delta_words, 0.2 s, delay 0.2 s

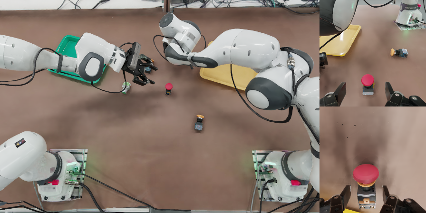R 156 911 611, 41 91 7, -17 0 98, 56. L -39 771 419, 81 58 -14, -16 -1 -99, 68. Camera 936, -2 95 33, 100 2 0

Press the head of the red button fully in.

R right 2 down 2 tipright 1 open 1 L tipaway 0
